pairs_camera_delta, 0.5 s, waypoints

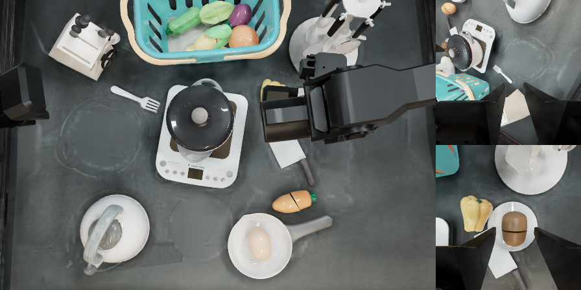R 166 -69 657, 4 -16 99, 100 8 -2, 54. L -268 -41 532, 42 6 91, -88 27 39, 25. Camera 706, 0 -12 -99

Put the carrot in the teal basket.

R: position x=+2 y=-2 z=-9 rotation rx=+0.0 ry=+0.3 rz=+0.0 grip=-3 | L: position x=+0 y=+0 z=+0 rotation rx=+0.0 ry=-0.1 rz=+0.0 grip=+1
